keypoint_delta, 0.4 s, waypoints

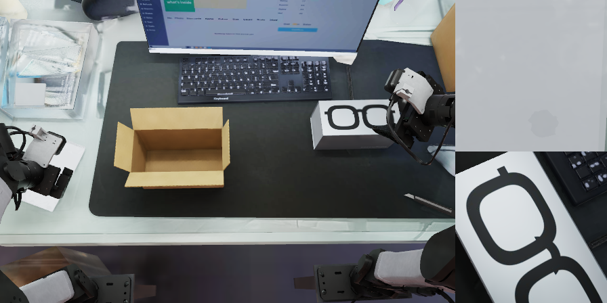R 334 665 336, -46 79 40, 48 -16 86, 94. L -415 811 250, -6 93 36, 92 19 -33, 94. Camera 865, 0 94 35, 100 -1 0

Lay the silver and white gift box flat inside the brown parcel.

R508539524502498465434479486 L500503497505498501505501502
